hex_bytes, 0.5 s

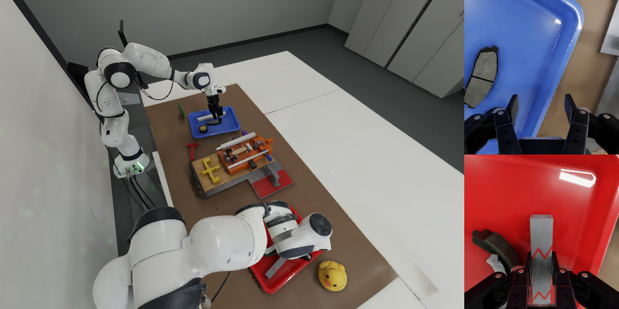R 262 913 179, 0 100 0, 64 0 -77, 25. L -95 854 951, 16 92 -35, 57 -38 -73, 62. Camera 951, 0 79 61, 100 0 0

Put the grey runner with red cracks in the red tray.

8038007F980E7EB81BFF38286347ABADE7D4B564A5
